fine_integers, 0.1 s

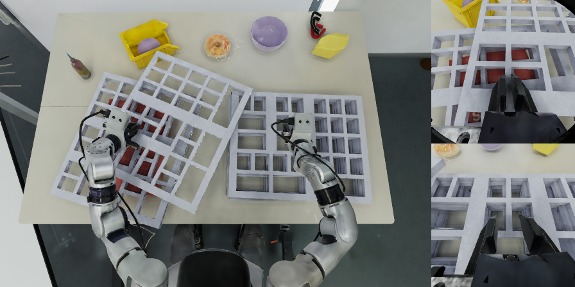R 423 -228 87, 77 0 -63, -1 -100 -1, 34. L 409 252 112, 67 -31 -67, -41 -91 2, 8. Camera 149 2 880, 26 1 -97, 1 -100 -1
42257,-22761,8670,-28356,251,-13459,3443,40929,25201,11220,26545,-5526,11722,812

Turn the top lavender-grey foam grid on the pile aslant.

42286,-22636,7684,-28392,113,-13453,3502,39900,28955,12781,26394,-5081,12553,0
